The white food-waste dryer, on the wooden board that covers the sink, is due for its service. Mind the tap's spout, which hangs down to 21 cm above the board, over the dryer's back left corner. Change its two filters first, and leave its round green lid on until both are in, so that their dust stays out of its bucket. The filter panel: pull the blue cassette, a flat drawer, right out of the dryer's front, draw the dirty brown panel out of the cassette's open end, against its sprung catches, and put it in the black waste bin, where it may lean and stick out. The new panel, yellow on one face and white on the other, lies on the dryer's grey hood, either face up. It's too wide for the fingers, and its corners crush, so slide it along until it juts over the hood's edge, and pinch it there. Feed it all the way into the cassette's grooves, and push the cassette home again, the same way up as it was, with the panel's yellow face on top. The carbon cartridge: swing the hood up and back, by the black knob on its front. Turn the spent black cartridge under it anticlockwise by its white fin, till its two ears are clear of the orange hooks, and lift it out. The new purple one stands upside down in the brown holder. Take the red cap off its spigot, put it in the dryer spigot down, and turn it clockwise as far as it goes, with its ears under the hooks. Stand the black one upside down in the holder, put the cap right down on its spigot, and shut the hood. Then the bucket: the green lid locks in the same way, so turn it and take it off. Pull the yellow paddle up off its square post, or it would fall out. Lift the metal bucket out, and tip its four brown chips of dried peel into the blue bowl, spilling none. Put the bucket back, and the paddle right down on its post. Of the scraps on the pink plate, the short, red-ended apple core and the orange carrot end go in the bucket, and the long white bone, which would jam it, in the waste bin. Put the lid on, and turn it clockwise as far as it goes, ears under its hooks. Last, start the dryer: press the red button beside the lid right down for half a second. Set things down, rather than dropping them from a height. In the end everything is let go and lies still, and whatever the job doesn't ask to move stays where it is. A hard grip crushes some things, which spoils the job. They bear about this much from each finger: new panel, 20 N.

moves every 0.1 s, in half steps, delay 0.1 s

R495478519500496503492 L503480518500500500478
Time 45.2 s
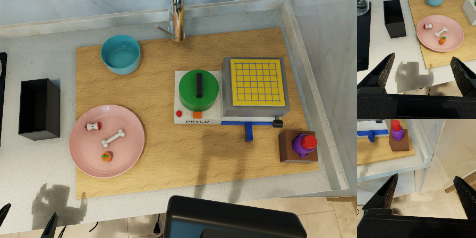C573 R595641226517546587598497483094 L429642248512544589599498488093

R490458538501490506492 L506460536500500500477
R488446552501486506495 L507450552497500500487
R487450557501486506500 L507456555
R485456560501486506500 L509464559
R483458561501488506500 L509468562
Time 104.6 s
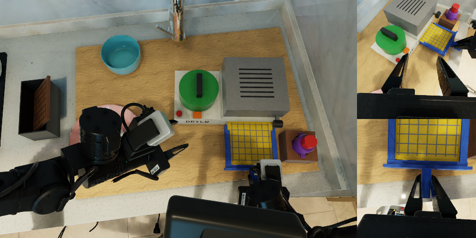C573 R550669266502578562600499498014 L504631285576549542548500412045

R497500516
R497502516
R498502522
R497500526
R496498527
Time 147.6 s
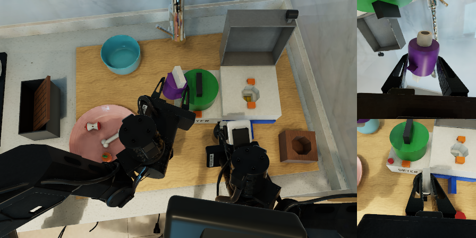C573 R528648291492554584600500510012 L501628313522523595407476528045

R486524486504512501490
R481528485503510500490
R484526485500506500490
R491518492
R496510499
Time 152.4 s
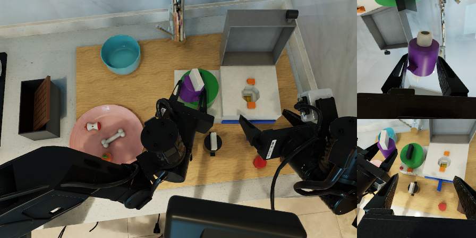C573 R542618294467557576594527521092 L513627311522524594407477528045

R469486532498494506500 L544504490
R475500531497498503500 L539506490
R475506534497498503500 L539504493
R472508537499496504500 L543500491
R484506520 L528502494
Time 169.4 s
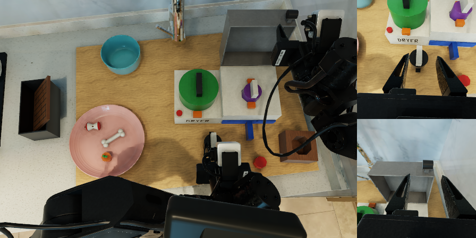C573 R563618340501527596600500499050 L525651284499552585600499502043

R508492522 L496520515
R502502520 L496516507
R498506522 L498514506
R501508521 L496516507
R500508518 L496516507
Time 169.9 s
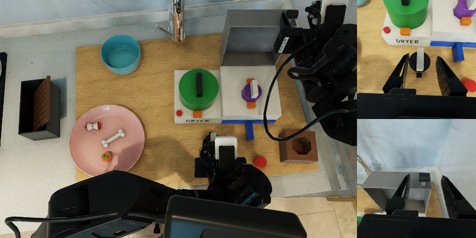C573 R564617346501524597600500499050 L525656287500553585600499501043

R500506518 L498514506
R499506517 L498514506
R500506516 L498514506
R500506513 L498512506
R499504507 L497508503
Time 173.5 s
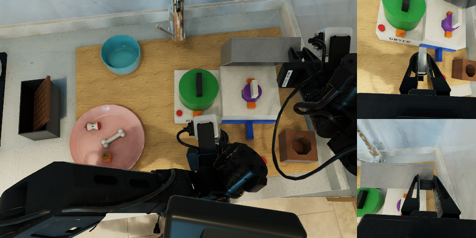C573 R564622323501542591600500499020 L525644287520566572594466505012

R499532448487500500490 L495482509490498474490
R497540441487498500490 L496482507487496469490
R497534453490498500490 L494484508491496477490
R499540458492500501490 L495482509491496477490
R498548455489500501490 L498482506488496470490
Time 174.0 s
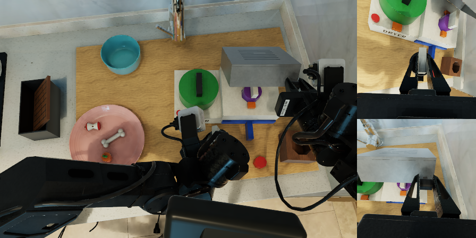C573 R564629313501551586600500499020 L524643288531569566586451511012

R499542460490498500490 L496482507492498478490
R498544467492498501490 L495480509491498477490
R498554465492500501490 L499482507485496467490
R499542473492500501490 L495482509492496475490
R498544477489498501490 L495482509492496475490
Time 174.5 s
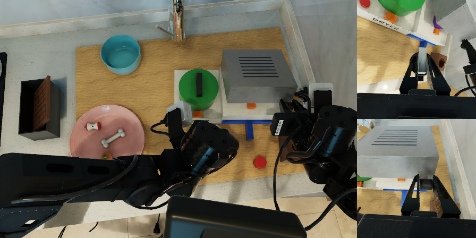C573 R564641305501557582600500499020 L524642288545568558574435518012

R499548479492498501490 L499480507487496469490
R496562476489498501490 L500480510485496465490
R496564479486498501490 L498478512485494465490
R496552486490498502490 L500478510484494463490
R498542490493498502490 L501476511484494463490
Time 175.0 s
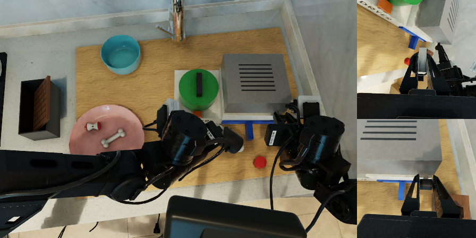C573 R564651301501562578600500498020 L525640289561562550554422531012

R498526493 L503476513485494465490
R497512495 L504476511485494465490
R497506495 L504476511485494465490
R497506495 L507478511485494465490
R495506496 L508478512485494465490
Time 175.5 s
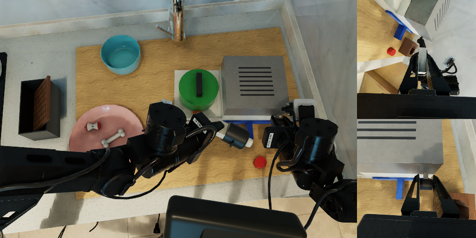C573 R564655301501564577600500498020 L526636290577547543524416548012

R495506496 L511480512485494465490
R498504496 L512484510485494465490
R498504496 L514486509485496465490
R498504496 L516488508484496466490
R498504496 L518488510484496466490
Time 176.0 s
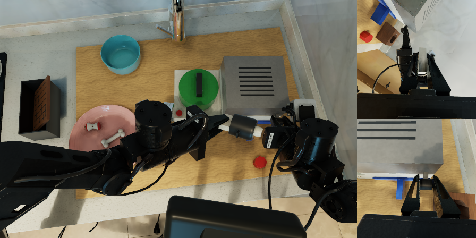C573 R564655301501563577600500499020 L529631293587527541495421562012

R500502497 L516488508487498469490
R498502496 L515490507489498473490
R500504497 L513494506491498480490
R500504497 L512492505492498478490
R500504497 L512488507491498477490
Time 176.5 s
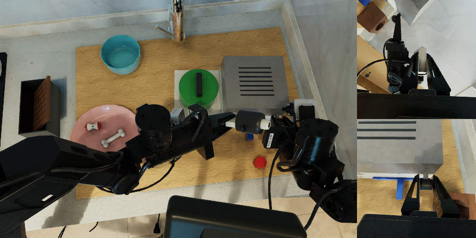C573 R564655301501563577600500499020 L533630293591514540480432570012

L512490507491498477490
L509494505496498486490
L503494503501498493490
L502492501
L500490503
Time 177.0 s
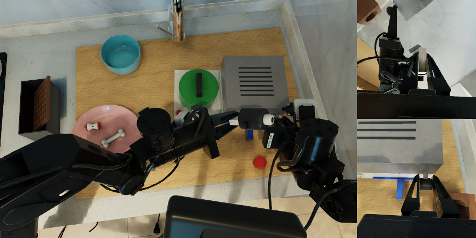C573 R564655301501563577600501499020 L535630294591506540471439574012

L499492502
L499490502
L500492500
L499494502
L499496502
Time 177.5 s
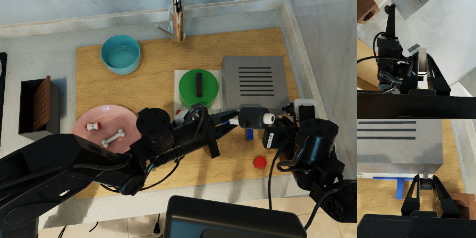C573 R564655301501563577600501499020 L535629294591505541470439573012

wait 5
R500502497498500499540
R500502497498500499540
R497500500500498500540
R496492507504498501540
R498494506503500500532
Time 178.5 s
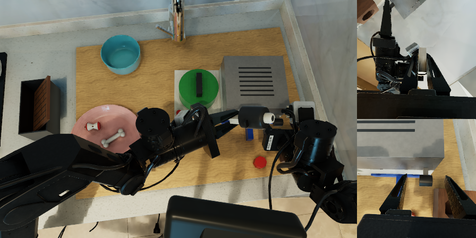C573 R564656299501565576600500499075 L535629294591504541470439573012

R499496504503500500517
R500498503503500500505
hold
hold
hold
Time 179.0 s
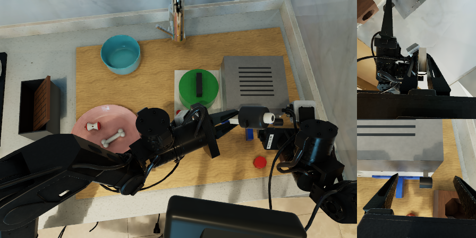C573 R564656300501564577600500499092 L535629294591504541470439573012

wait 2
R499480479499498502500
R499460458500496503500
R491438457507500516500
R489434466512504530500
R487438471514504537500
R489440473514504537500
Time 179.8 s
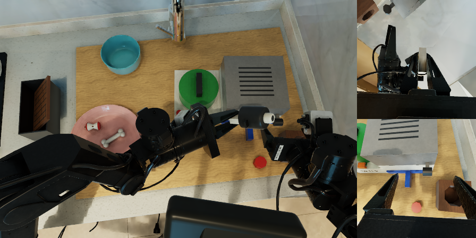C573 R562644291491559580599517498092 L535629294591504541470439573012

R487438474514504537500
R487438474515504538500
R487438474515502538500 L513510497502502501490
R486440473515502538500 L524520493503502503490
R487438474515504538500 L530522491502500504490
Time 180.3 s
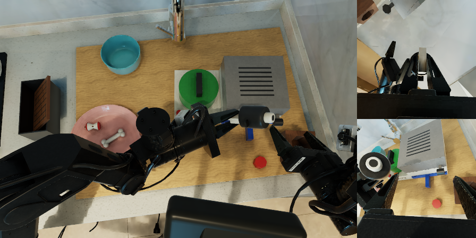C573 R559630285477544587588548498092 L536628295591503541469438572012

R487438474514504537500 L533522488499500507490
R491462482508502522500 L523514491
R487466497508502522500 L525500492
R482466506508502528500 L528490494500500497490
R486474504509500520500 L526492493
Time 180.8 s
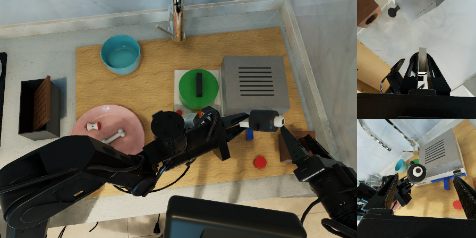C573 R557620283471531591574567501092 L541631294590507542471437572012

R488492511504500508500 L519498495
R490504518 L515500497
R491506521 L515498497498502499490
R492502519 L514498496
R496500517 L513500497
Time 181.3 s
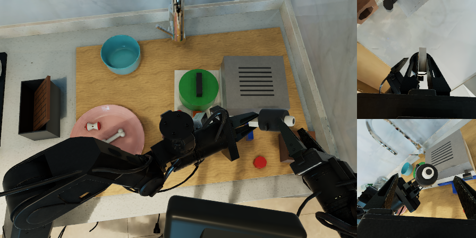C573 R554619286470527591571571502092 L545629293591505542470438572012

R496498517 L511500496
R496500517 L511500496
R496500517 L511498499498502499490
R498500512 L510500498
R501496506 L505504497
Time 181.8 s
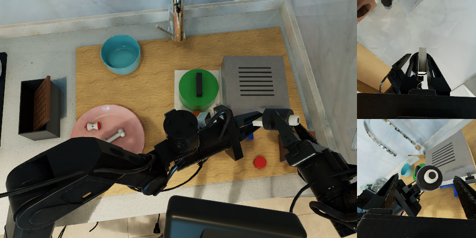C573 R553620289470527591571571503092 L546628293591505542470438573012

R500496503 L504504495
R500496503 L504504495
L504504495
L503502497
hold
hold
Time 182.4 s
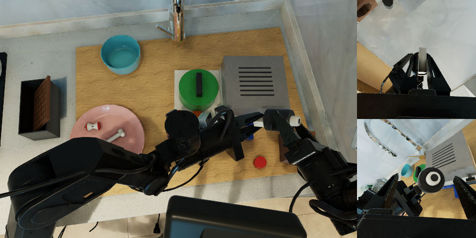C573 R553619290470527591570571503092 L547629293591505541470439573012

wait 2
R503504503500500503460
R503510505501500506460
R505514507501502506460
R503516505500500503460
R499508502502498501460
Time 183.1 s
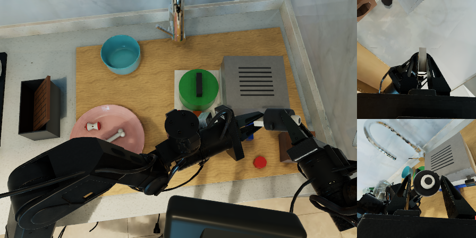C573 R554621291470525592568573502046 L547628293591505541470439573012

R498504499502498501460
R497502497500498500460
R497502497500498500460
R497500497
R497500497
R497500497
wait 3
L501500498500502500540
L501500498500502500540
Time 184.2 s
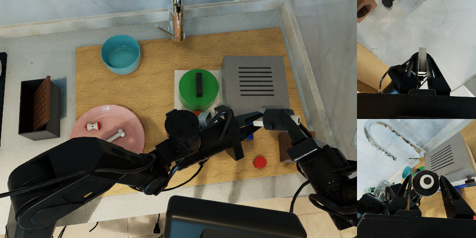C573 R554621291469524592567574503045 L547628293592505540471439574020

L499502504502498501530
L498502506502496501510
L498502506
L499504504
L497504503
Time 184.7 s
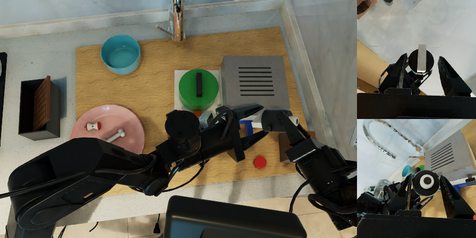C573 R554622291469525592567574503045 L547628292592504540470439574050

R502496501 L497504503
L497504503
L499504502
hold
L473502488502502501500
L447500477
L436498481511506509500
L439494492523510516500
L451494503528510520500
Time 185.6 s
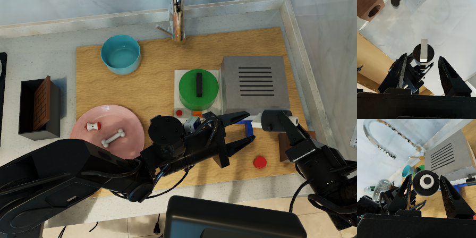C573 R554622291469525592567574503045 L539629289593507537476433570050

L460496508526512522500
L465496508526514522500
L467496512526512522500
L467494512528512520500
L467492512529512521500
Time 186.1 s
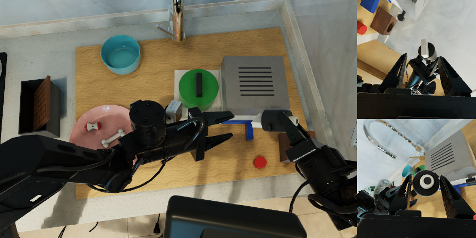C573 R554622291469525592567574503045 L530631289594518528501415553050

L467494512529512521500
L467492512528512520500
L467494512526512522500
L469494513526512522500
R510508498498500490490 L470494512528512520500
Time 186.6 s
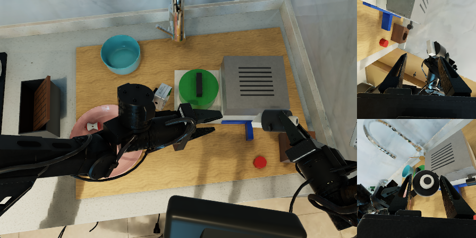C573 R554622291469525592567574503045 L523632291592532523525407528050

R521516496494500482490 L468494510529512521500
R527520496492500478490 L468496510528512523500
R530518498493500476490 L467494512526512522500
R530516498492500478490 L469496513526512522500
R530516498492500478490 L470498512528512523500
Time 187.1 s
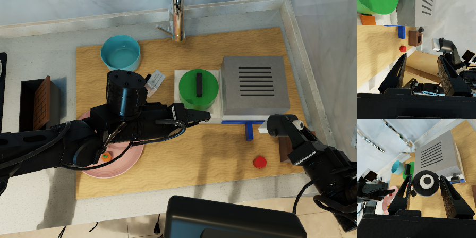C573 R558626290473534590579562501045 L515632293587545521546411500050

R528516497493500476490 L470498512529512521500
R528516497493500476490 L470496509528512520500
R530518498492500478490 L468496510526512522500
R530518498492500478490 L468496510528512523500
R530518498492500478490 L470498512528512523500
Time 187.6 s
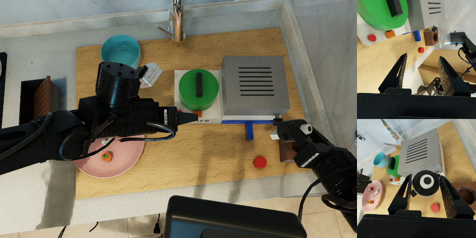C573 R565631288480545587590543499045 L507633295578558524562428469050

R530516498492500478490 L470498509526512522500
R531516497493500476490 L470498509526512522500
R531516497493502476490 L468498510529512521500
R528518497492502478490 L468498510529512521500
R528518497492500478490 L470500509528512523500
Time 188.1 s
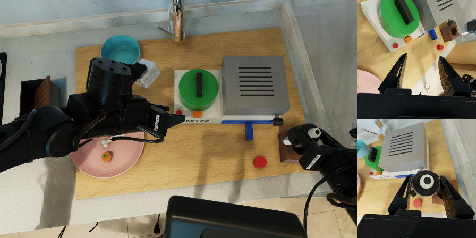C573 R571635287488553584597525498045 L500634297570565530569451447050

R530520498493500476490 L469500506526512522500
R531520497492500475490 L469502506526512522500
R527526496491500480490 L469502506525510520500
R521528496493500484490 L475500505522510518500
R517526498495502488490 L481500505517508514500
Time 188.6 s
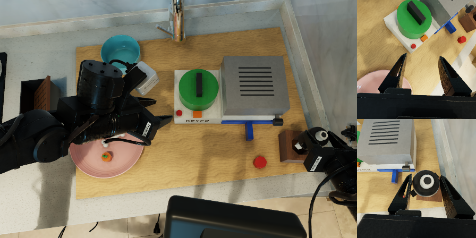C573 R577638287498558581600506498045 L493635299560570539569480430050

R510524498495502493490 L483500504512504510500
R506522499 L487500503511504509500
R504520498 L487500503511504506500
R504522498 L489500501511504506500
R504522498 L487500503509504508500
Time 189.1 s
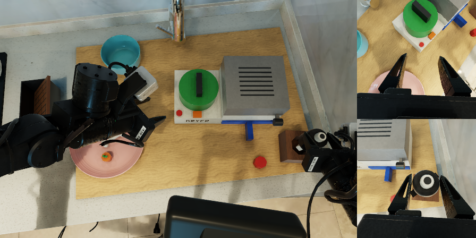C573 R579643287501559581600502497045 L489635300555571544566495425050

R504520498 L490500502508504506500
R501514498 L493498502
R501508498
R500504500
R501504498
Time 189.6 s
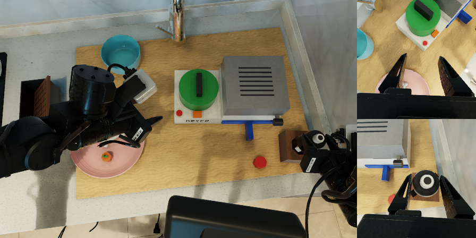C573 R579645287502560580600501497045 L488635300554571545564500423050

R501504498
R501504498
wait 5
R503506500
R506510499500498497490
R507512501
R507512501
R506512499
R504512501
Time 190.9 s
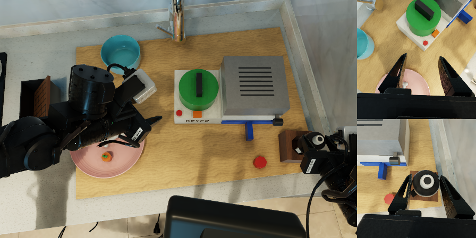C573 R580648286502560580600500498045 L488635300554571546564500423050

R502512501
R500514500
R500514500
R500514500
R500514500
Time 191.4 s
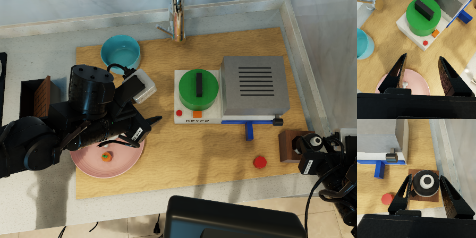C573 R581651286502560580600500498045 L488635300554571546564500423050

R500514500
R500514500
R500514500
R500514500
R500514500
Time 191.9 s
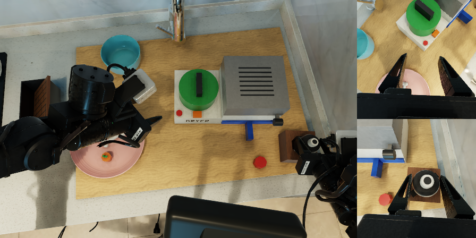C573 R581654287502560580600500498045 L488635300554571546564500423050

R500518500
R501522498
R501520498
R502516501
R500514503
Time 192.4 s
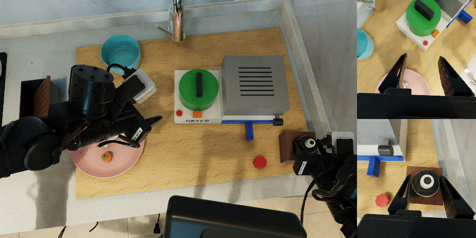C573 R581658287502560580600500498045 L488635300554571546564500423050

R500514503
R500510500
R500510497
R500508497
R500508497
